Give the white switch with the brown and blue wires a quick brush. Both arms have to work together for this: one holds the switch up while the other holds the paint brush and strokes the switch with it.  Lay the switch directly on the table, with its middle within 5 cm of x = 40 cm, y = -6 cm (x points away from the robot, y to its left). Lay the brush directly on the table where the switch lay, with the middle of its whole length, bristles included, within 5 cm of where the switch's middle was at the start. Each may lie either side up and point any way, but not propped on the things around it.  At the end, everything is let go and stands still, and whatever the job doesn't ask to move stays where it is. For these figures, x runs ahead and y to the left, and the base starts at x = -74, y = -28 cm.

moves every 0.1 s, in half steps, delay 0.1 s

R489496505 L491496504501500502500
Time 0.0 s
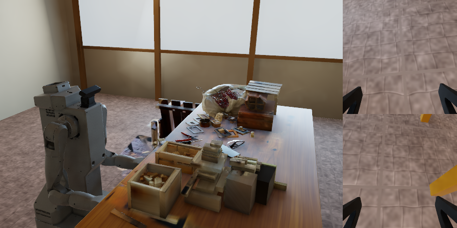C520 R456824608570561463464486408089e317793672 L507825739574563478462513408089e364793789 E500524

R482496514501496502500 L484488509500498504500
R459488526501492502500 L463480515500498511500
R439484531501488502500 L450474520501498513500
R452492524501492502500 L465478514501500508500
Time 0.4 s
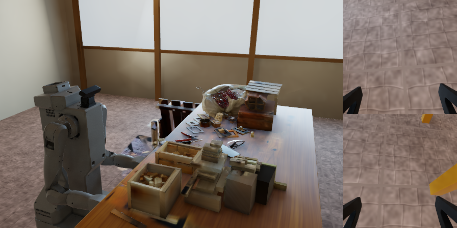C520 R450819611572561466467486407089e312792672 L501822742571568480462512408089e361793791 E500524

R450498525502492504500 L463480515499500509500
R447488530502490504500 L453478521501498513500
R439472536501486502500 L445466525501498513500
R429482533502488504500 L443470523502498514500
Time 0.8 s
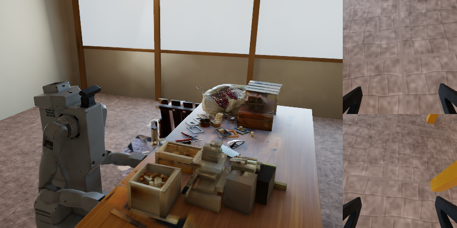C520 R440815617573561470473486405089e299790671 L493818745566572480463508408089e358792797 E500524

R431482532502488504500 L439468529505500517500e592426746
R434482533502488504500 L429460544508500520500e598412745
R432462541502482504500 L414438548509500527500e610392749
R426448541500480504500 L397424549510500535500e616374747
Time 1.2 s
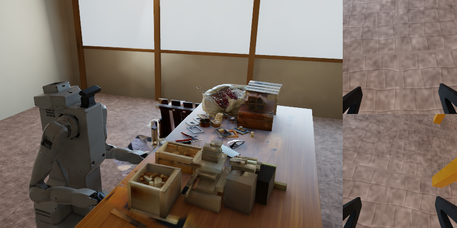C520 R427810623574563477482486403089e284786668 L489814746564574479463506407089e363787814 E500524

R428432540498476505500 L392402548510500539500e632362733
R432424541500474506500 L393380550513500542500e627364710
R460452525500482504500 L403394544513502538500e610382673
R463444521500484504500e455448454 L409380541508510536500e611348671
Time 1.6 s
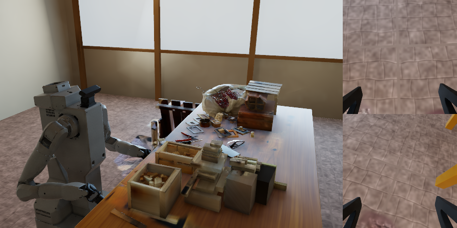C520 R415796629575565487497484401089e271777661 L482805749557580480465502406089e371778832 E500524

R478464515501488502500e471448471 L425404533509508529500e577376620
R490480517500492500500 L441426526514504524500e553390578
R474464515500488504500 L453410521506508519500e572348592
R475462519502490506500 L484430509506502510500
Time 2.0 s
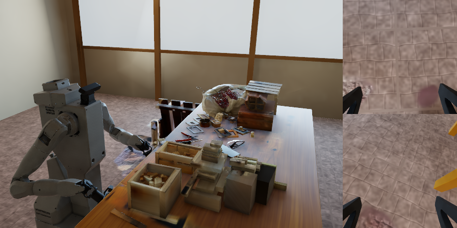C520 R412791631575566492504485401089e265768655 L471795753543588481461499408089e382761846 E500524

R475436534502480504500e469418461 L498412512505496507500e728176630
R474422537500476504500e471420440 L495390515508496510500e748136617
R479402554500466506500 L502368525508492510500e741128605
R490394560500464504500e503452397 L505352545510488509500e720128600
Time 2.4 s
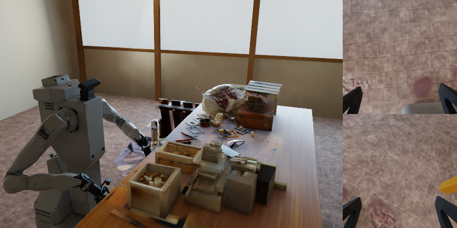C520 R407778640573568505520486403089e262755647 L469785747541588478457497410089e395742854 E500524

R503396561498464505500e530478384 L506374562508486510500e692160595
R506432536497478503500e531510416 L506372578513482510500e670166593
R509472511499492498500e522528452 L505392591513478510500e651182585
R499506498e508530473 L508400600515476509500e635192581
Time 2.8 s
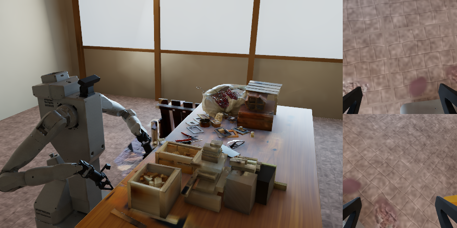C520 R409763647572568515535484408089e263746634 L468776741540588475452496412089e408727856 E500524

R493508503e507534474 L514410609514474507500e620208577
R502466525500486504500e532530435 L514412615514472507500e602222575
R501506502500500500500e510540477 L514430620512470508500e585246571
R509476511497490499500e525530451 L517424621512468508500e569254569
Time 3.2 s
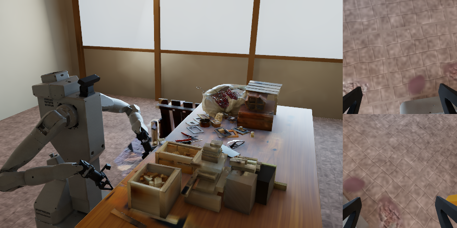C520 R408760650569569519539485409089e263744631 L468772740539588475450497413089e416718857 E500524

R497530486500508500500e496538500 L517436622511468506500e555274566
R497494519503492503500e516518461 L518424620511468506500e543278564
R503486507498492501500e518514458 L520416617509468505500e534284562
R500490517503492503500e517512463 L518400614509468505500e523284562
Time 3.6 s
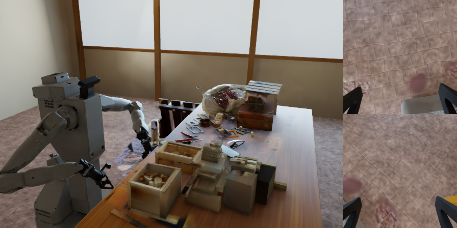C520 R407761651568571521541487410089e265745627 L468772741538589476450498413089e421711858 E500524

R504496498e509512475 L519404609506468504500e519296557
R503464523499486503500e534502441 L519394605504470505500e508304557
R497504499501500502500e505512476 L517420601506468504500e506330552
R506474510497490499500e525502451 L517408595504470505500e495336552
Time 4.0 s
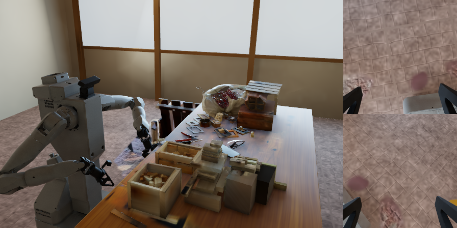C520 R409756653568570524545485412089e267742622 L468768743538590478451500413089e425702860 E500524

R497492510500494504500e517504463 L516392591503470503500e487342553
R503450544502478504500e545474434 L518360586499474503500e478332557
R505484496498500496500e507488474 L515406580501472502500e486358545
R507464508497492499500e523468456 L515382574501474502500e478356546
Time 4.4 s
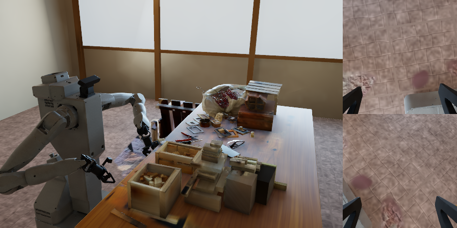C520 R409752656566570527550485415089e271736615 L469763746539590480453501412089e426693861 E500524

R501450539500478506500e544442439 L512356571502476504500e468346550
R498448544503478507500e539424441 L510360563499476503500e474346541
R517412526495478498500e556410430 L515338557498478501500e468346543
R506444521498486501500e534416451 L512368551498480501500e473362535
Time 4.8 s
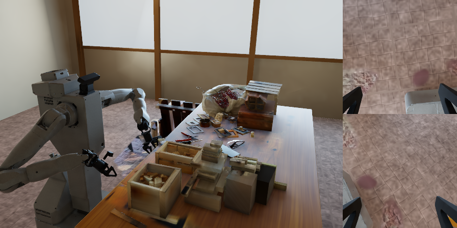C520 R410746661561572533559486421089e277727607 L469753749538591482455501411089e426682862 E500524

R505430543500476504500e556416442 L508360546498480501500e468370537
R513410547497470503500 L508348540494486500500e463374537
R508460510498490501500e525434472 L507402532498484501500e479404524
R511448521498484501500e540428466 L509388527497486499500e477406522
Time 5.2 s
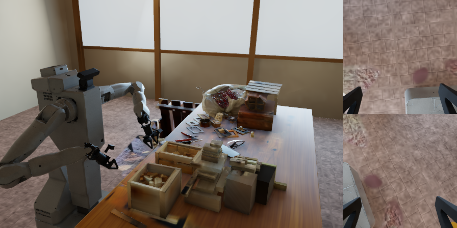C520 R411736668557572541568487428089e284715600 L470741752538591483458501409089e425669865 E500524

R504432546499472507500e568430459 L508378520494492500500e473410524
R506428541500476504500e562430462 L506402510499492498500e484424515
R519402546497468499500e586430461 L507392508495498498500e482424514
R512428534498476501500e560422471 L505416502501496497500
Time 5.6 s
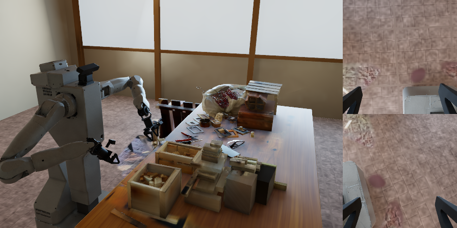C520 R411730674549574546576490435089e290705596 L469728755537591483462498408089e423657867 E500524

R511416549499470503500e579428476 L510408498498500494500
R511436532498478501500e554430484 L500440496506498498500
R515420543498472501500e575438487 L499426498500502500500
R514438529498480501500 L498442496504498500500
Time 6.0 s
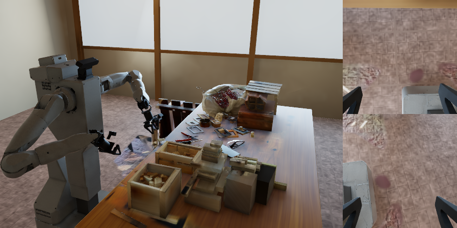C520 R410720682539575553585492448089e300695593 L470716755539590482462498407089e422646868 E500524

R518424538498476501500e569442496 L509428494502500499500
R517442526500484500500 L508444493504498498500
R515424537501478502500e565442500 L516428491
R518414544502470504500 L533412485
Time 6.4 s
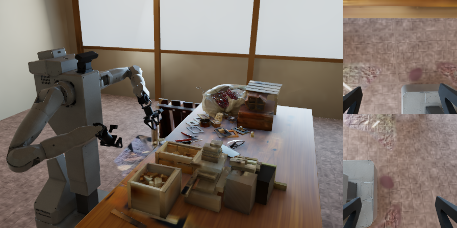C520 R412711687532576557591493459089e310687592 L472706755539590483463498407089e424636866 E500524

R522404554500462504500e607440502 L550400480
R533402554499460503500e617438506 L574394470
R533406556499458503500e630450507 L580396463
R531410561500454504500e636448511 L583400460
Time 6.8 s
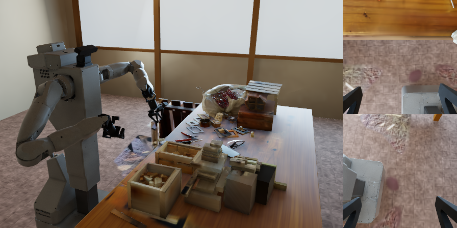C520 R413699695516577562598497478089e324679593 L483692751538591484463499407089e430624862 E500524

R534408562502454504500e639444517 L581400461e550426454
R531416554499456503500e627438520 L575412467
R531420550499460503500e613430523 L562426473
R527434539500470500500e588446520 L534456484
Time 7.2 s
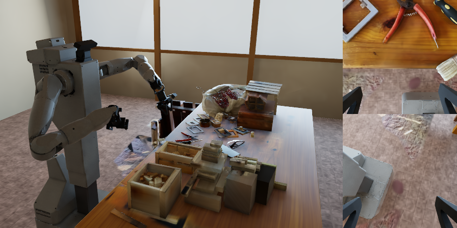C520 R417687704498577564600500503089e341672595 L499674744541590483463499407089e437614855 E500524

R521450526500484500500 L521472489
R508476510 L508484493
R498488501 L503488497
R501494497 L500488496
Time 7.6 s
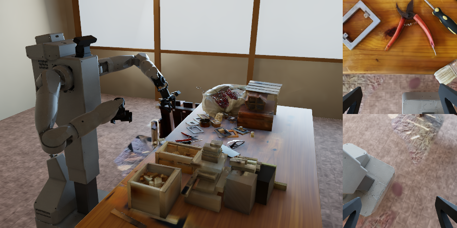C520 R420681708494577564599499510089e351666598 L501672744540590484464500407089e440610852 E500524

L500492496
L498494496
L498494496
L501492497
L499494498
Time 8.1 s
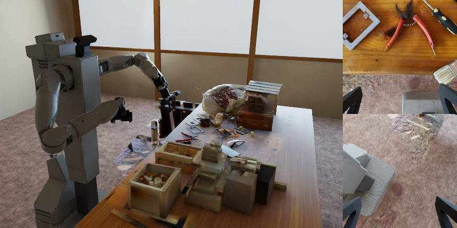C520 R420681708494577564599500510089e351666598 L501672743540590484463500407089e440610852 E500530

L500496500
L500494500
L500496500
L500496500
hold
L500496500
hold
L500496500
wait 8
L500496500
E499669
E499669
L500496500 E500629
E500553
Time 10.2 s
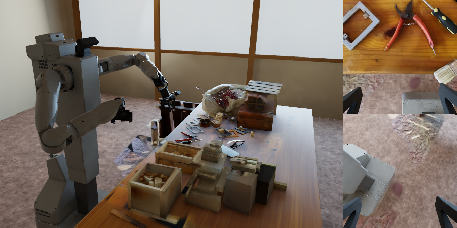C520 R420681708494577564599500510089e351666597 L501672743540590484463500407089e440610852 E500550

E500508
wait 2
B505501499
B510502498
B514503498
